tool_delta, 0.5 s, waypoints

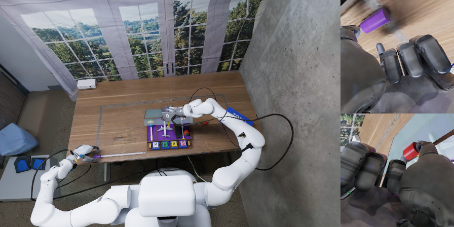R -10 1117 645, -3 75 66, 100 0 5, 25, tips -44 -150 240, -41 -183 241, -15 -141 140, 8 -146 132, 23 -149 128. L -508 1306 430, 21 98 2, -10 0 99, 40, tips -65 136 233, -65 186 233, -27 144 136, -6 144 133, 13 147 129. Camera 1353, 0 86 51, 100 0 0

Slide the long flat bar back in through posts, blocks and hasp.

R382500506501504499492t500500500i500500500 L500500500500500500499t500500500i500500500r500500500l500500500
